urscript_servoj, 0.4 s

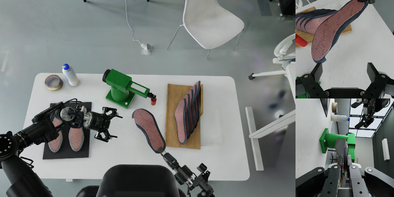R joints -27 -27 55 105 -77 4 28, 251 -107 167, 73 68 -6, 1 7 100, 11. L joints -77 43 4 -85 -48 -5 44, 349 87 189, 2 -72 -70, -94 22 -25, 87. Camera 67 -31 1179, 40 -1 -92, 2 -100 2
servoj([-0.4778, -0.4774, 0.9544, 1.8407, -1.3502, 0.0783, 0.4943]) # right
rq_move(224) # right
servoj([-1.3387, 0.7570, 0.0617, -1.4914, -0.8451, -0.0824, 0.7642]) # left
rq_move(0) # left

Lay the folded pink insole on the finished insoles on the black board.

servoj([-0.3350, -0.5648, 0.9573, 1.8729, -1.4409, 0.1863, 0.4099]) # right
rq_move(255) # right
servoj([-1.4861, 0.5882, 0.1977, -1.4276, -0.8179, -0.2714, 0.7740]) # left
